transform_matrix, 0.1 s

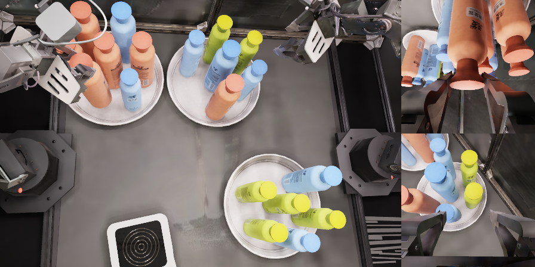R 254 -122 258, 31 46 -83, 83 -56 0, 65. L 176 312 263, 47 -49 -73, 72 69 0, 38. Camera -109 192 846, 23 -18 -96, -5 -98 17
right matrix: 0.467 0.828 0.311 0.254 0.687 -0.561 0.462 -0.122 0.557 -0.002 -0.831 0.258; gripper: 0.065
left matrix: -0.507 0.724 0.468 0.176 0.530 0.690 -0.492 0.312 -0.679 -0.002 -0.734 0.263; gripper: 0.038

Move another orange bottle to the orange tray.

right matrix: 0.468 0.827 0.311 0.254 0.687 -0.562 0.461 -0.122 0.556 -0.002 -0.831 0.258; gripper: 0.066
left matrix: -0.533 0.718 0.448 0.179 0.549 0.696 -0.463 0.310 -0.644 0.000 -0.765 0.229; gripper: 0.000
